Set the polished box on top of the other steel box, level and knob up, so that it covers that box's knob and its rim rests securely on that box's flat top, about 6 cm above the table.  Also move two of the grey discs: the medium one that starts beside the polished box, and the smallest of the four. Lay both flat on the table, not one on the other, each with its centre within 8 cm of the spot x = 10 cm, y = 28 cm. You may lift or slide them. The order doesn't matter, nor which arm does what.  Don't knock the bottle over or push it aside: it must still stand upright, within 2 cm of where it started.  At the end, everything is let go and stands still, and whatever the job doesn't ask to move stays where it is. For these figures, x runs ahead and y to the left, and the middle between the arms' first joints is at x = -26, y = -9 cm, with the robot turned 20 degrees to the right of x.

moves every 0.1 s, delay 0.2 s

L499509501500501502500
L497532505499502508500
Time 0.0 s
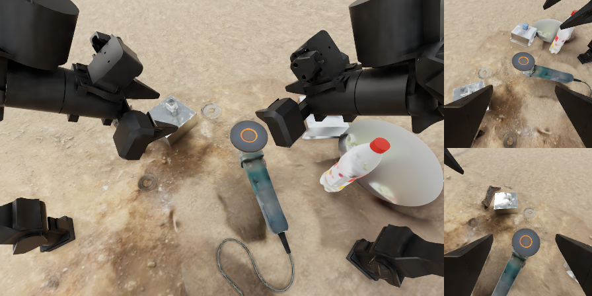C560 R524571318446565553571501571087 L474572311565567536549499413087

L491562507497504515500
L482587506495506521500
L470600500493508524500
L459603493491509525500
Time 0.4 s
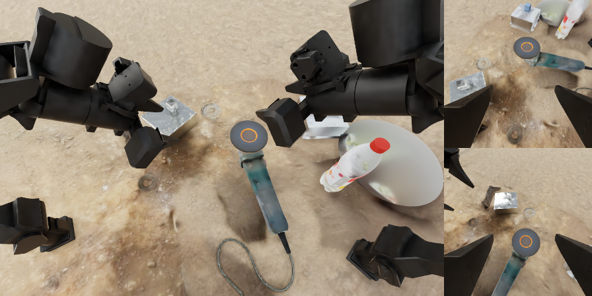C560 R524571318446565553571501571086 L472588312557576532545503411086

L451595485489510523500
L451581479488509519500
L458559479490507514500
L473535484494505508500
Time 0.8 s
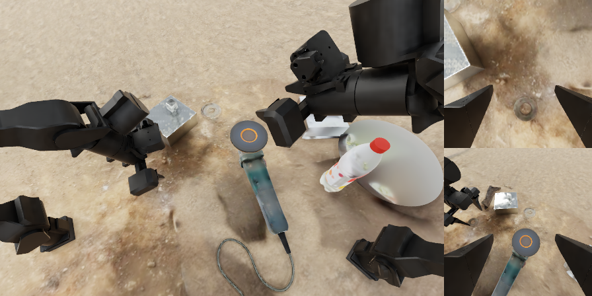C560 R524571318446565553571501571086 L454626308532594514533503405086

L489513493498502503500
L498503499
hold
hold
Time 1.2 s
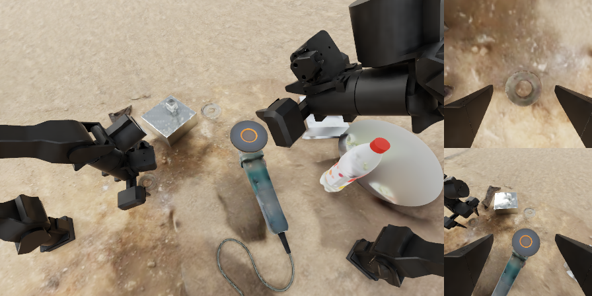C560 R524571318446565553571501571086 L445639303523597505527499404086

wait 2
L501501500500500500488
L501502500500500500488
L501503500
L500504500
L500505500
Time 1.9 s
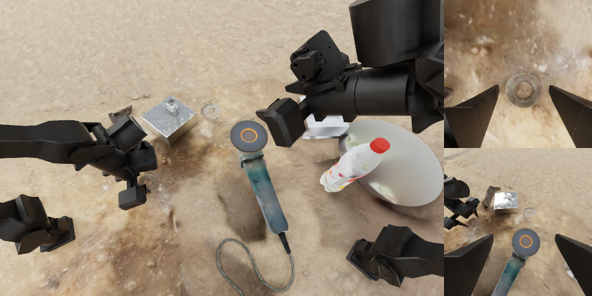C560 R524571318446565553571501571086 L445639303523597506527499404073

L500505500
L500504500
L500500500
L500500500
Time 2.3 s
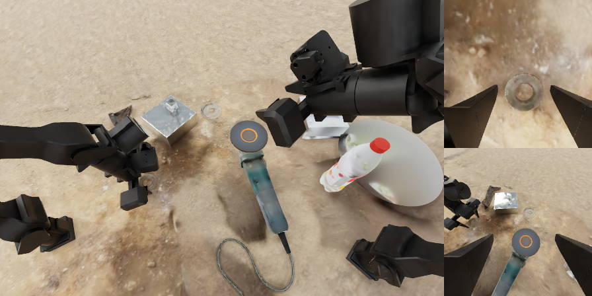C560 R524571318446565553571501571086 L445641303523597506527499404073

L500500500
hold
L500500500500500500473
L500501500500500500473
L500501500500500500485
L500501500500500500495
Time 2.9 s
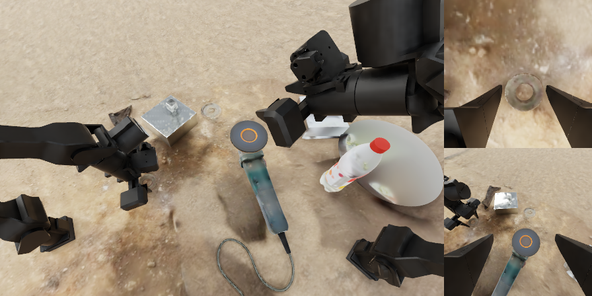C560 R524571318446565553571501571086 L445641303523597506527499404056

L500477500500500500495
L500452500500500500495
L501462500500500500505
L500487500
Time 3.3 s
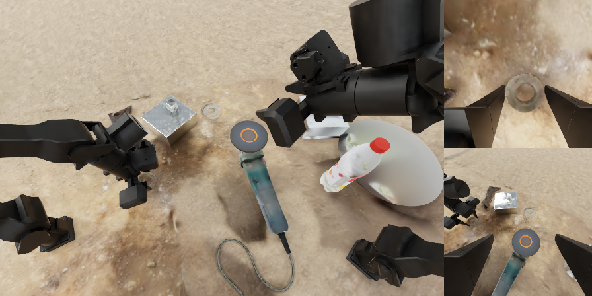C560 R524571318446565553571501571086 L446635303523597506527499404052

hold
hold
L498501502500498500500
L492501507500494500500
L483502513500488500500
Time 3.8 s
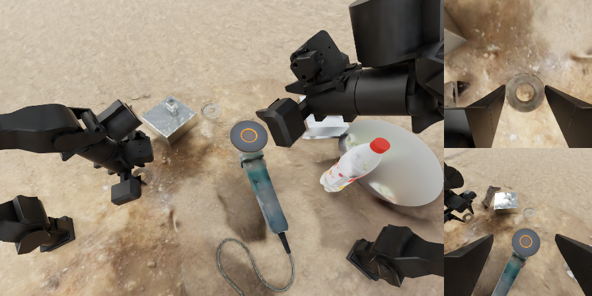C560 R524571318446565553571501571086 L446629303523597506527499404052

L474503519500481500500
L466504522500476500500
L459505523500472500500
L453505522500468500500
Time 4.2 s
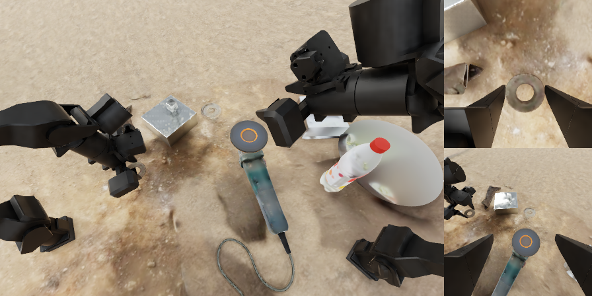C560 R524571318446565553571501571086 L438630309521597510545499411052

L448506519500465500500
L445506514500464500500
L444507508500464500500
L445506502500464500500
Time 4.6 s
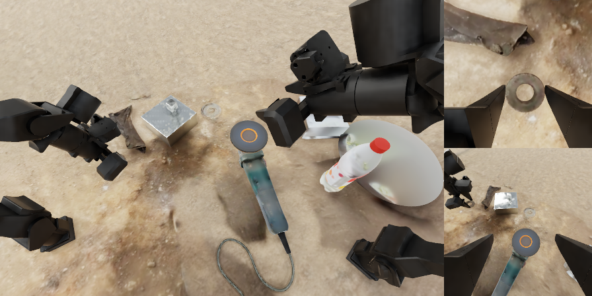C560 R524571318446565553571501571086 L419632317514597518580499440052

L448507497500465500500
L452507493500466500500
L458506489500469500500
L464505488500473500500
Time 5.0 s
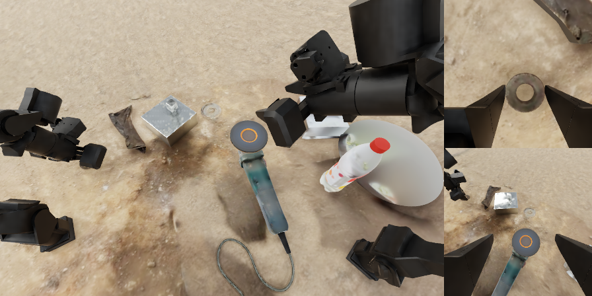C560 R524571318446565553571501571086 L398634318504597523599500485052

L472505489500479500500
L480504490501484500500
L488502494501491500500
L495501497500496500500
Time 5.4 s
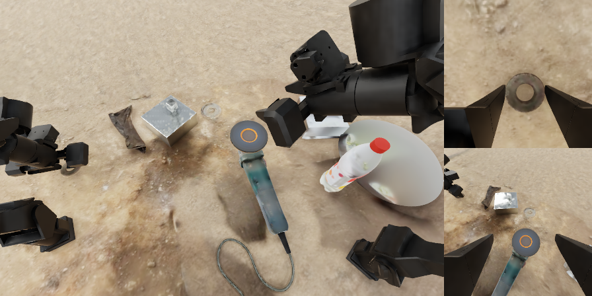C560 R524571318446565553571501571086 L385636313495597523598500520052

hold
hold
hold
hold
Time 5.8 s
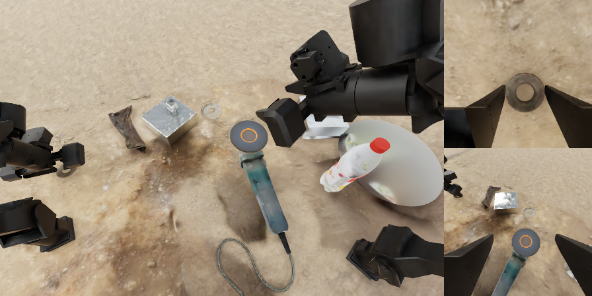C560 R524571318446565553571501571086 L383637312494597523597500526052

L500501500
L500503500
L501505500
L501505500
L500505499
L500505500
L500505500
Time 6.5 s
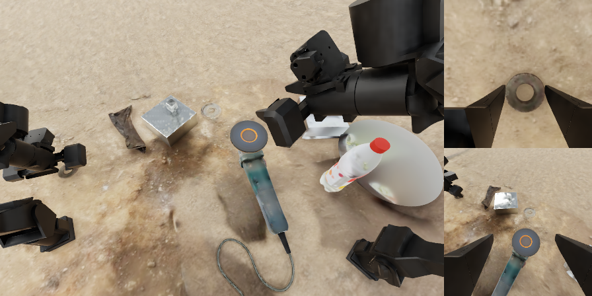C560 R524571318446565553571501571086 L384638312494597523597500525052

L500505500
L500505499
L500500500
L500500500
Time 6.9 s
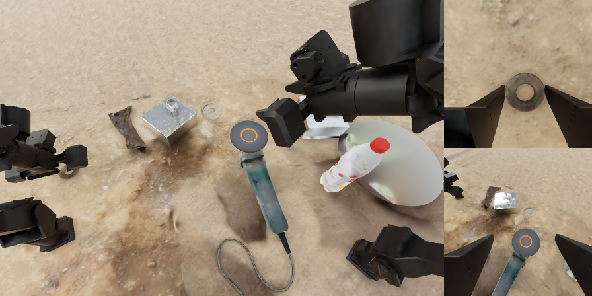C560 R524571318446565553571501571086 L383640312494597523597500526052

L500500500
L500499499
L501498500
hold
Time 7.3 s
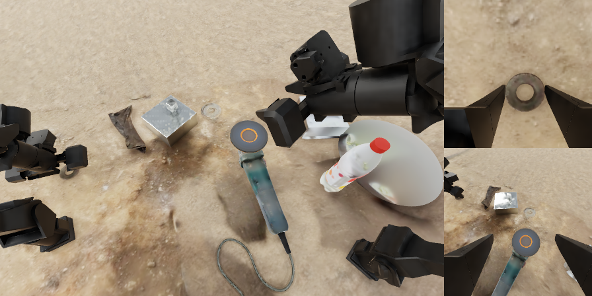C560 R524571318446565553571501571086 L383640312494597523597500526052

L500498500
L499497500
L500498500501500500515
L500499501501500500515
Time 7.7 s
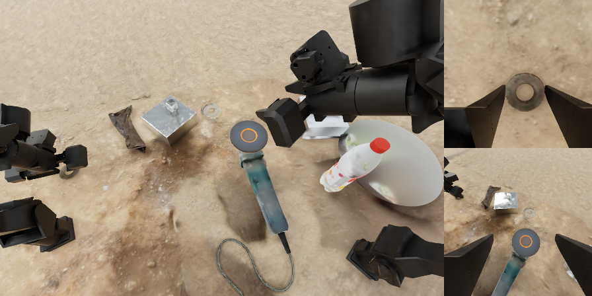C560 R524571318446565553571501571086 L384639312494597522597500526052

L500500500500500500510
hold
hold
hold
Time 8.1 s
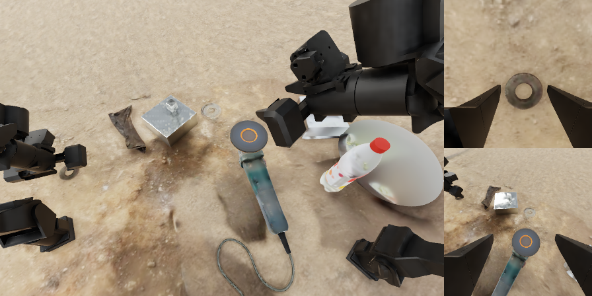C560 R524571318446565553571501571086 L383639312494597523597500526065

hold
L500476500500500500521
L500452500500500500521
L500463500500500500510
L500488500
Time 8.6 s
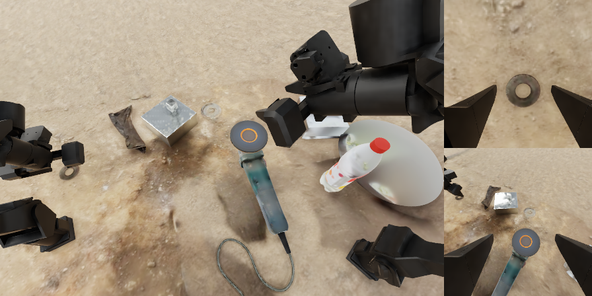C560 R524571318446565553571501571086 L383633313494597523597500526082

hold
hold
hold
R498500502
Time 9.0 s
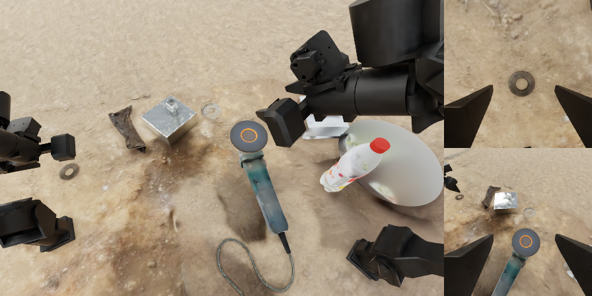C560 R524571318446565553571501571086 L383627313494597523597500526086

R492499506
R484499513
R476499520500499500500
R469501525
R463504530500498499500
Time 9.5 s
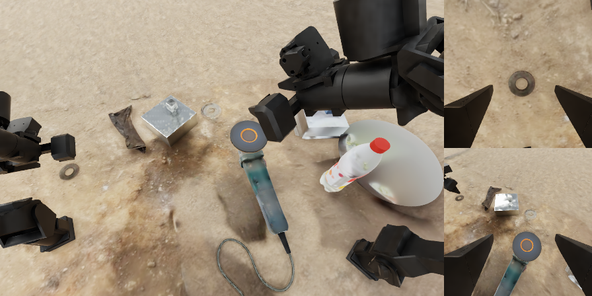C560 R519571321446566553570501571086 L383627312494597523597500526086

R457508533
R453514536499498499500
R450521536
R449527535499498499500
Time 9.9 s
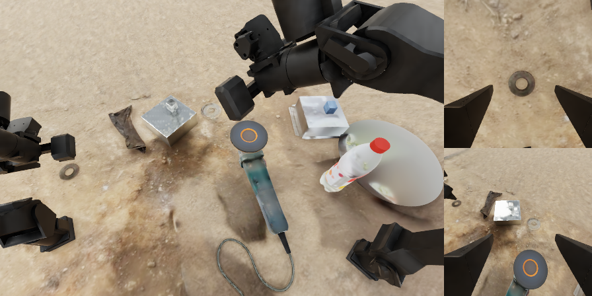C560 R504574334446567551569500573086 L383627312494597523597500526086

R449532534
R450536531500498499500
R454541528
R458542524500498500500
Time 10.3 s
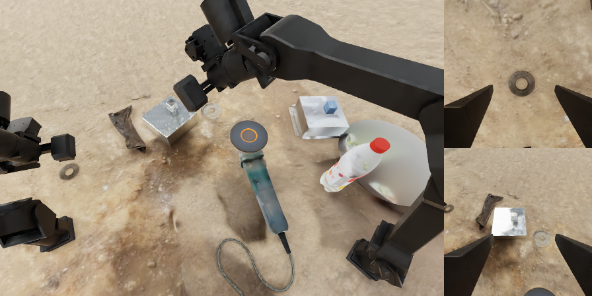C560 R483587347446568549567500574086 L383627312494597523597500526086

R463541520499498500500
R469538515
R476532511
R483525508500499500500
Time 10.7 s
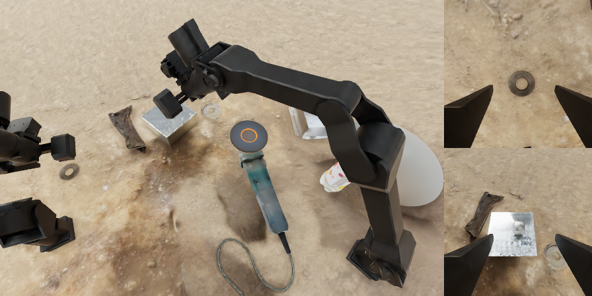C560 R468605356446570547565500576086 L383627312494597523597500526086

R490515505
R496505502
hold
hold
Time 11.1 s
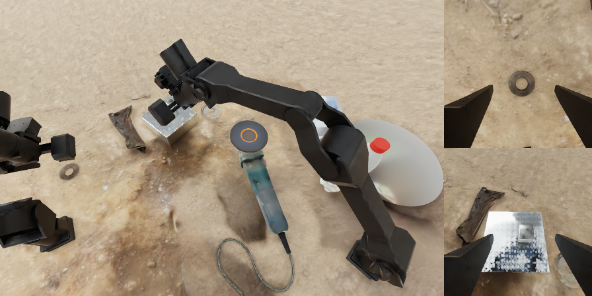C560 R462614358445570546564500577086 L383627312494597523597500526086

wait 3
R497505503500500500472
R495509505500500500472
R494512506500500500484
R495514506500500499506
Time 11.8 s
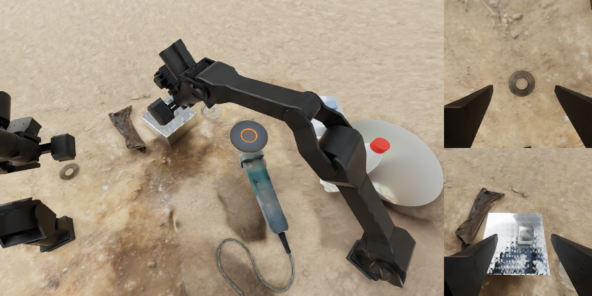C560 R461614359445570546564500577063 L383627312494597523597500526086

R494513507
R495512507
R496509504500500500495
R498506503500500500495
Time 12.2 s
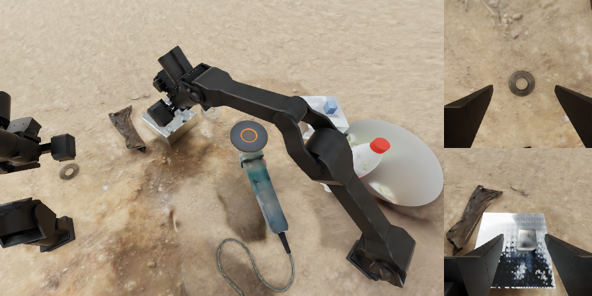C560 R459620361445570546564500577057 L383627312494597523597500526086

R499504501500500500460
R499502501500500500460
R500502500500500500461
R500501500500500500476
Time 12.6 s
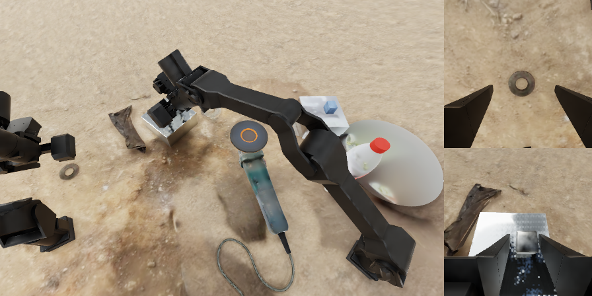C560 R458622363445570546564500577032 L383627312494597523597500526086

R500501500500500500477
R500501500500500500477
R508479493
R516456487
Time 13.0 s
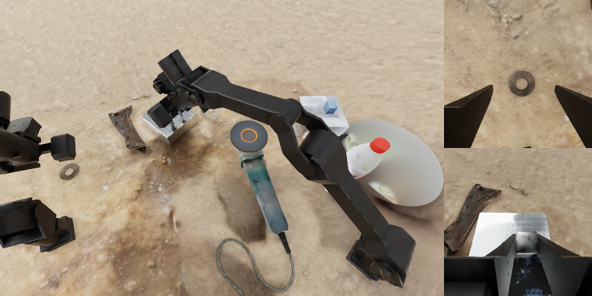C560 R458622363445570546564500577024 L383627312494597523597500526086

R519442484
R518434484
R510458490
R503485496
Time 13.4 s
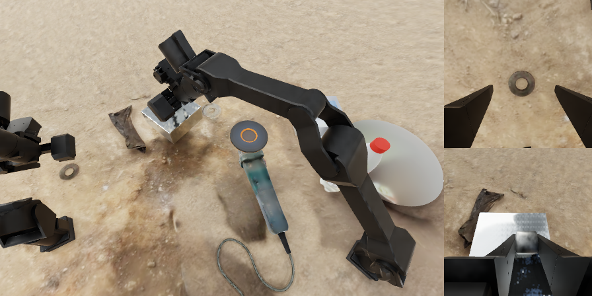C560 R463607358446571545564500577024 L383627312494597523597500526086

R499497500
hold
R499494501
R499494500
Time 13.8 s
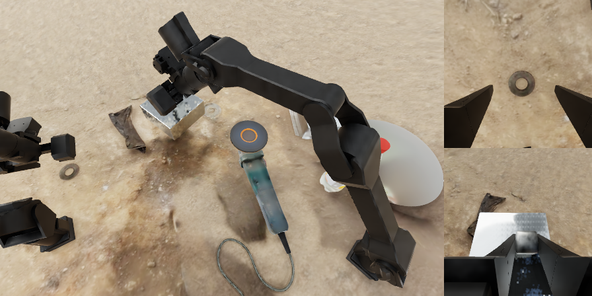C560 R465601356446571545564500577024 L383627312494597523597500526086

R500496501
R500500500
hold
hold
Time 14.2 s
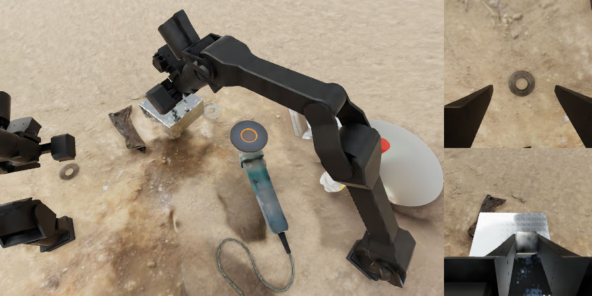C560 R465600356446570546564500577024 L383627312494597523597500526086

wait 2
R506499504500501500490
R522498515500503499490
R544497529499505499490
R567495540499507499490
R587496544499509499490
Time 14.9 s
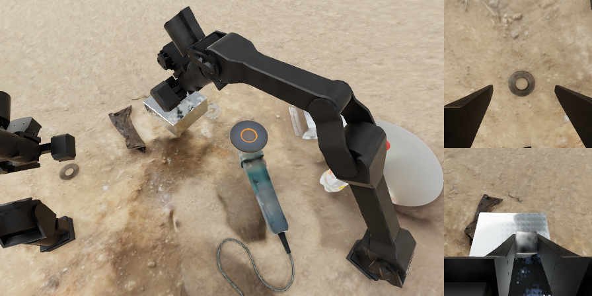C560 R470600360447571547566500575024 L383627312494597523597500526086

R602496540500510499490
R614497533499511499490
R620498522499512500490
R622500509500513500490
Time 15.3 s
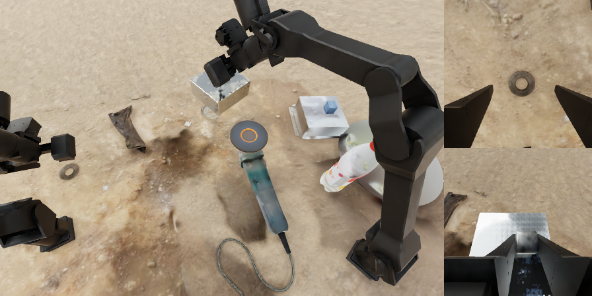C560 R507597377454572553575500566024 L383627312494597523597500526086

R618503496500513500490
R607504484500512501490
R594506476501510501490
R578507472501509501490
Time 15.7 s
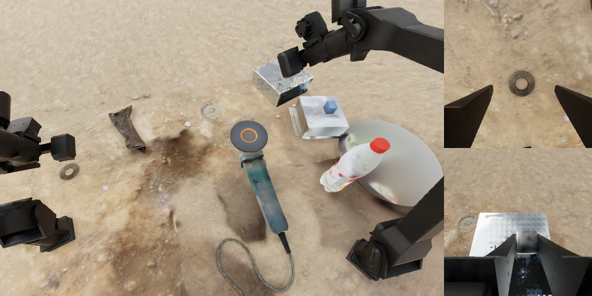C560 R555596380464571560586501551024 L383627312494597523597500526086

R561508473501508500490
R542505478501506501490
R524504486500503501490
R508502494
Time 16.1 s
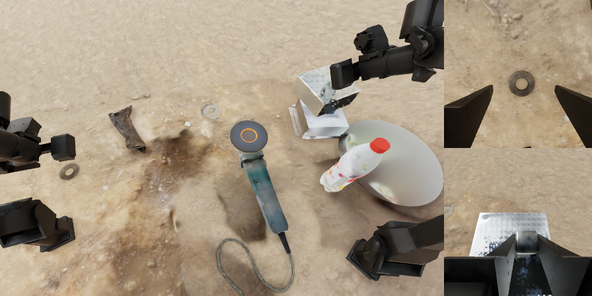C560 R585598370471570565592501540024 L383627312494597523597500526086

R501501498
hold
hold
hold
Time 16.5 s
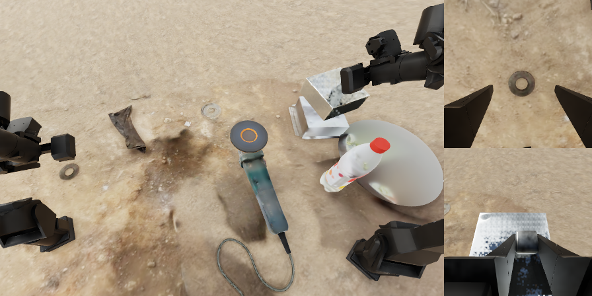C560 R589598367472569566592501538024 L383627312494597523597500526086

hold
R501509499
R502526497
R502532496
R500520497
R500505499
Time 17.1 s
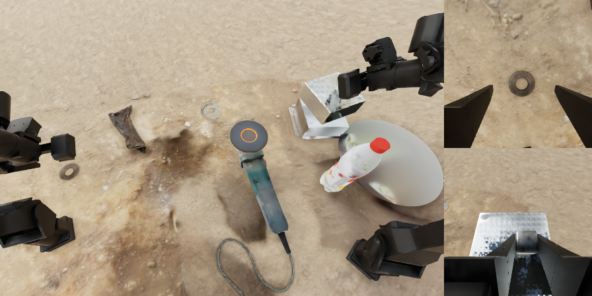C560 R589604366471569566592502538023 L383627312494597523597500526086

hold
hold
hold
R499502500
